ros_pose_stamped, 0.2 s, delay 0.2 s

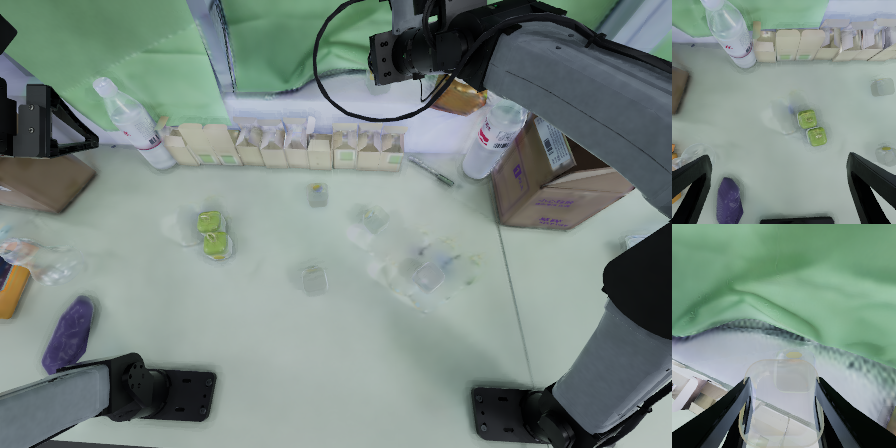R 528 -53 232, 75 32 -58, 38 -92 -1, 45. L 270 350 303, 47 -2 -88, -1 -100 2, 98. Camera 51 1 548, 45 4 -89, 5 -100 -2
right_pose: {position: {x: 0.5282, y: -0.0526, z: 0.2316}, orientation: {x: -0.872, y: -0.173, z: -0.448, w: 0.093}}
right_gripper: {position: 0.0449}
left_pose: {position: {x: 0.2700, y: 0.3501, z: 0.3032}, orientation: {x: 0.970, y: -0.003, z: 0.245, w: 0.010}}
left_gripper: {position: 0.0982}

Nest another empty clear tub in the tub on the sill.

right_pose: {position: {x: 0.5318, y: -0.0513, z: 0.2355}, orientation: {x: -0.867, y: -0.177, z: -0.456, w: 0.094}}
right_gripper: {position: 0.0347}
left_pose: {position: {x: 0.2700, y: 0.3500, z: 0.3034}, orientation: {x: 0.969, y: -0.003, z: 0.245, w: 0.011}}
